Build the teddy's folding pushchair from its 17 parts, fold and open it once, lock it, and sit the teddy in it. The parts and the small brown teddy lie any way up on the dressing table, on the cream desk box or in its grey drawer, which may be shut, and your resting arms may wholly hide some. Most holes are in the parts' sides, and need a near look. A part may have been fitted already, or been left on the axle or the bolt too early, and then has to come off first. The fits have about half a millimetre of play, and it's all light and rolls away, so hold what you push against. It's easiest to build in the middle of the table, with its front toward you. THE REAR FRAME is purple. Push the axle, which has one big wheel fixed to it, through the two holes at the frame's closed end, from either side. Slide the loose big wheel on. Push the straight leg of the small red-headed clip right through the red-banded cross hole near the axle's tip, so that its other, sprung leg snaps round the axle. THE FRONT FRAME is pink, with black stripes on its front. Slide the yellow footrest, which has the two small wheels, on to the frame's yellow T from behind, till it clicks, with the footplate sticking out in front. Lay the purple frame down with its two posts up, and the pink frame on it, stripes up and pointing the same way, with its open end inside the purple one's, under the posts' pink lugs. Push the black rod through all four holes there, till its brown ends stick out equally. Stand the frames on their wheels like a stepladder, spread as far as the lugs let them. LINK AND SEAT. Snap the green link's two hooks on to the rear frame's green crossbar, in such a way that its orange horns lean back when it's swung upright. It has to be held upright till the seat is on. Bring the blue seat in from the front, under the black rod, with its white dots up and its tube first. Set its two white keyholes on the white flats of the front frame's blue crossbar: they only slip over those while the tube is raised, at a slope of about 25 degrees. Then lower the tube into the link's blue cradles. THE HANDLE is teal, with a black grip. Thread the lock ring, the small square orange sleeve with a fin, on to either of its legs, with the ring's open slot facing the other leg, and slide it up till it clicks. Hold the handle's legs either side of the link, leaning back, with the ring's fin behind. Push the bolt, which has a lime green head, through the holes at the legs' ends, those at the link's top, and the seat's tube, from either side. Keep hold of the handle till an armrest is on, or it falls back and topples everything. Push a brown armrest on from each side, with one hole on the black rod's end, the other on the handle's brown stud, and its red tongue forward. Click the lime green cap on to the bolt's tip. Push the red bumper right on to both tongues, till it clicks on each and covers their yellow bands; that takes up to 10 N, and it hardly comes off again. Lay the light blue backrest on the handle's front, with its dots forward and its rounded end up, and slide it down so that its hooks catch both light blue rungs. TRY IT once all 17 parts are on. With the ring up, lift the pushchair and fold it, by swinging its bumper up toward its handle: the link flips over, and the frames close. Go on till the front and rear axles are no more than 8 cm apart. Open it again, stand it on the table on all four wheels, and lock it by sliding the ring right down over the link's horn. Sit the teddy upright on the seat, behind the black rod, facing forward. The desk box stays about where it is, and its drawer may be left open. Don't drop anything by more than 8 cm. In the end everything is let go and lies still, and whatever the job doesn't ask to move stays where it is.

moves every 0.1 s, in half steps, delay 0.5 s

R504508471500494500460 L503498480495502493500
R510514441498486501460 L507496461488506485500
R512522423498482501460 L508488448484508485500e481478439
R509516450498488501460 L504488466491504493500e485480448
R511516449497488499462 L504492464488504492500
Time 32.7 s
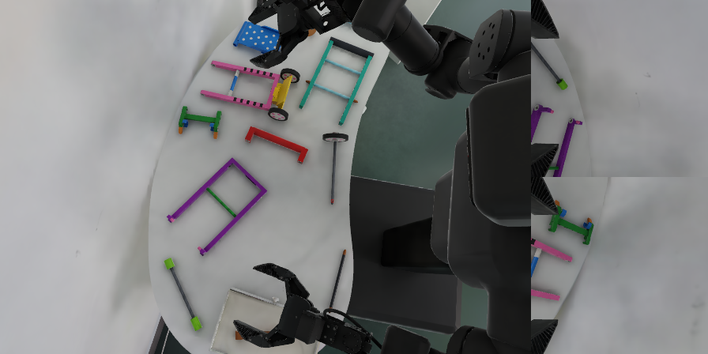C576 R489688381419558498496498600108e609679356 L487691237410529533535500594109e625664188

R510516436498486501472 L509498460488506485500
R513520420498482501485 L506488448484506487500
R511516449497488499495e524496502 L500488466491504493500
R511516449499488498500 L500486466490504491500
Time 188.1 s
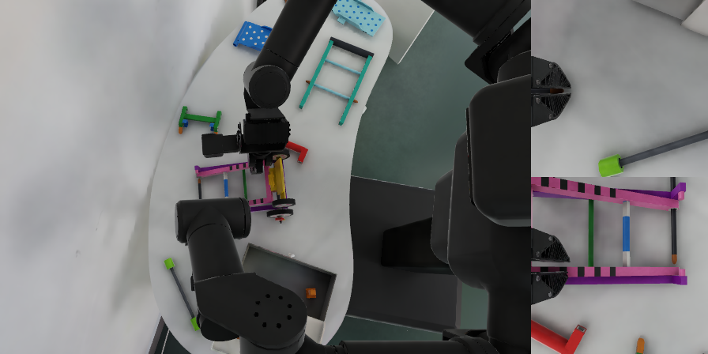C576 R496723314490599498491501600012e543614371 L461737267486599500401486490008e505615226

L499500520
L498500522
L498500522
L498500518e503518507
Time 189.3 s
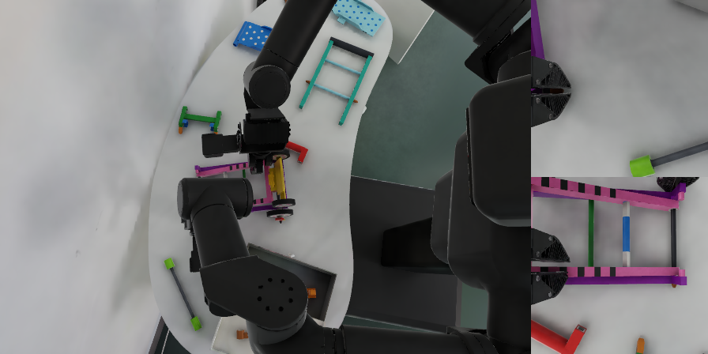C576 R496723314490599498491501600012e543614371 L460737277486599499401486491008e507622232

L501500504
hold
hold
hold
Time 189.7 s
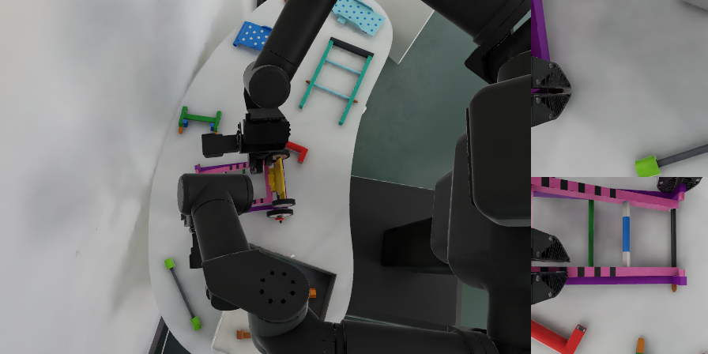C576 R496723314490599498491501600012e543614371 L460737278486599498401485491008e507622233

hold
L501500502500500500517
L501500502500500500517
L499500503500500500514
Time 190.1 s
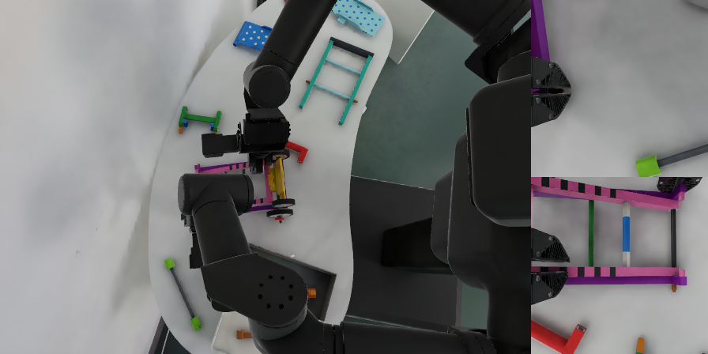C576 R496723314490599498491501600012e543614371 L460737278486599499401486491008e507623233

L498500501500500500506
hold
hold
hold
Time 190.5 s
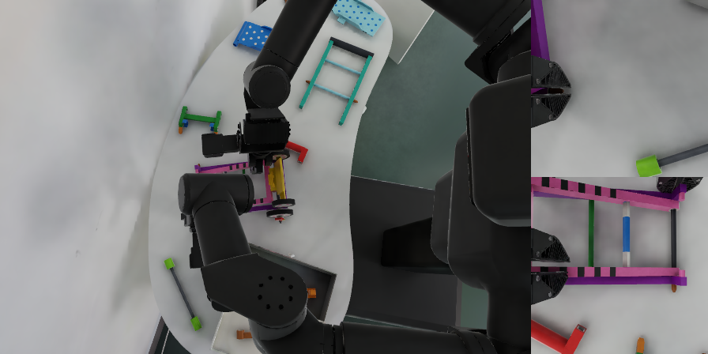C576 R496723314490599498491501600012e543614371 L460737278486599499401486491013e507623233

hold
hold
hold
hold
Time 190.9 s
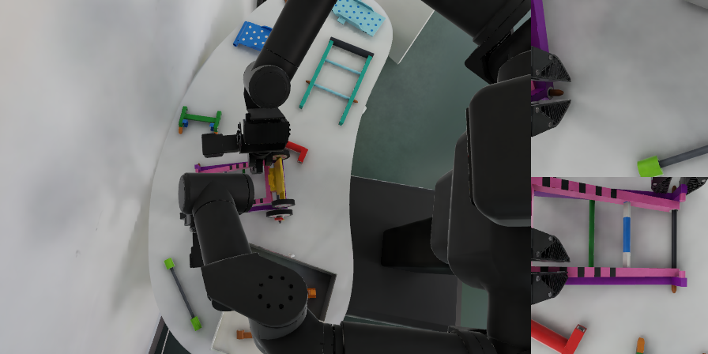C576 R496723314490599498491501600012e543614371 L460737278486599499401486491023e507623232

hold
R501508502500500504490 L503490490
R503516501499500509490 L506480481
R505512502 L508474476
R504506505 L504476477
R500502506 L503482480
R498502507 L503484484
R498502507 L505486485e497502475
R498502507 L503488484e497504475
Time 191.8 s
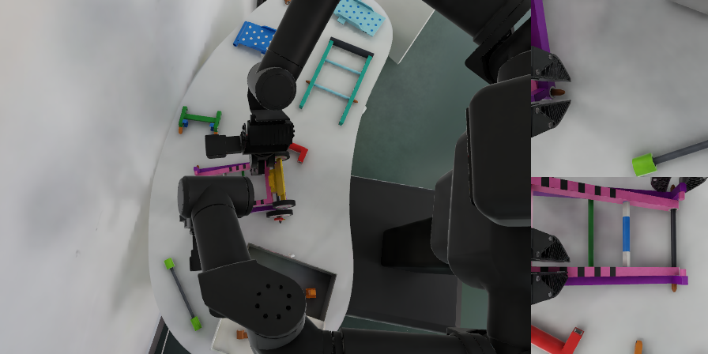C576 R496724313486599497490501600012e544615372 L461735276486599499401485491023e507622230

R500502504 L508492486
R500502504 L508492486
R500502504 L504492488
L502496493
